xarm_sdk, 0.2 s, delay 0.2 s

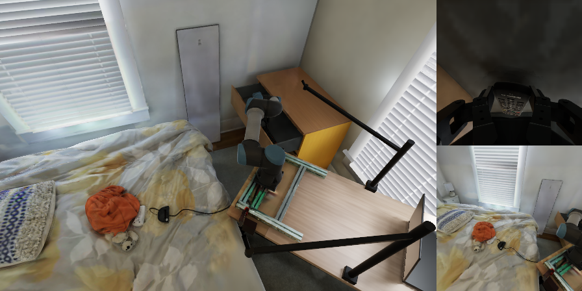R 287 -634 -123, -55 44 -71, -61 -79 -2, 46. Camera -177 872 1393, 34 -56 -76, -85 -53 0
arm.set_servo_cartesian([286.5, -633.7, -123.4, -178.5, 44.5, -36.7])
arm.set_gripper_position(460)

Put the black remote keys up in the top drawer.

arm.set_servo_cartesian([285.6, -631.5, -127.2, -178.4, 44.8, -36.5])
arm.set_gripper_position(65)
